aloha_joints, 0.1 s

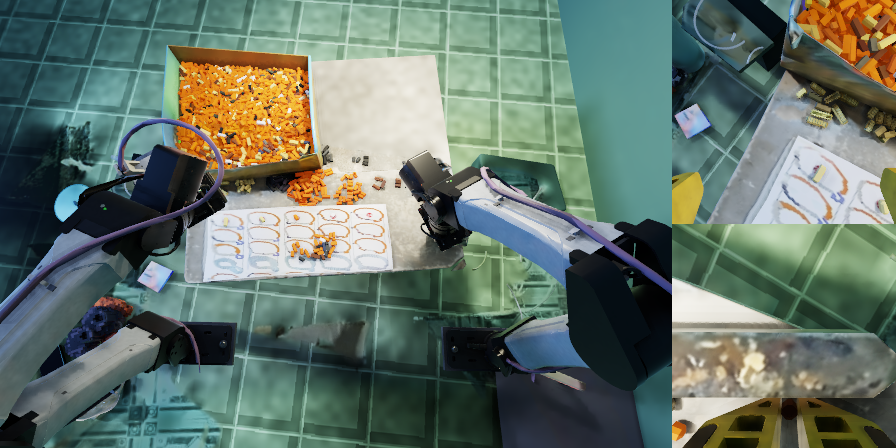R joints 31 98 51 -46 16 96, 243 -219 17, 10 -27 -96, -91 -42 3, 7. L joints -22 67 47 -52 -25 -51, 247 286 130, 42 28 -86, 55 -83 0, 94. Camera 60 -4 725, 25 2 -97, 2 -100 -1
[-0.378, 1.168, 0.826, -0.906, -0.432, -0.891, 0.99, 0.535, 1.717, 0.897, -0.809, 0.284, 1.679, 0.08]

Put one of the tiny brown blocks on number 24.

[-0.378, 1.168, 0.826, -0.906, -0.432, -0.891, 1.00, 0.569, 1.663, 0.948, -0.899, 0.282, 1.714, 0.02]
